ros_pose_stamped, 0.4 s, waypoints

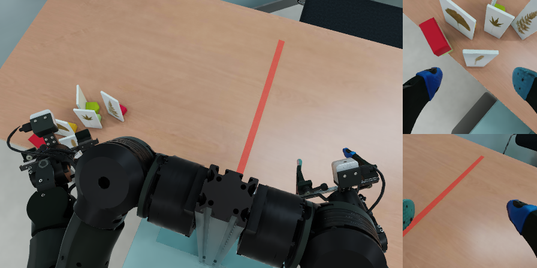R 232 -167 227, 83 47 -30, 51 -85 10, 95. L 87 400 186, 48 42 -77, 66 -75 0, 75. Camera -108 -5 970, 38 13 -92, 33 -95 0
right_pose: {position: {x: 0.2324, y: -0.1675, z: 0.2267}, orientation: {x: -0.768, y: -0.244, z: -0.580, w: 0.120}}
right_gripper: {position: 0.0954}
left_pose: {position: {x: 0.0873, y: 0.4005, z: 0.1861}, orientation: {x: -0.879, y: -0.332, z: -0.320, w: 0.120}}
left_gripper: {position: 0.0748}

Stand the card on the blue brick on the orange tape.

left_pose: {position: {x: 0.1147, y: 0.4187, z: 0.1305}, orientation: {x: -0.881, y: -0.327, z: -0.320, w: 0.119}}
left_gripper: {position: 0.0741}
